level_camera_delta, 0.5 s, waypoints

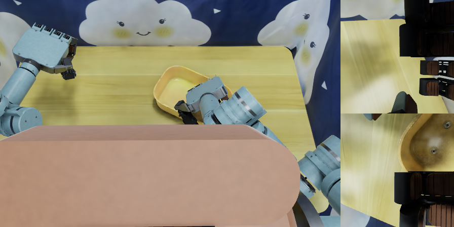R 123 780 367, 39 75 -53, -35 -41 -84, 142, tips -77 -43 123, -124 -202 94, -99 -215 89, -14 -82 62, 5 -92 52. L -292 679 497, -15 99 2, -10 -4 99, 20, tips -72 82 101, -70 109 105, -48 122 106, -12 82 60, 8 91 52. Camera 846, 1 90 44, 100 -1 0

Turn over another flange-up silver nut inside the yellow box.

R504500503500496500503t500500500m500501501r500500500 L500500500500500500501t500500500i500500500m500500500r500500501l500500500
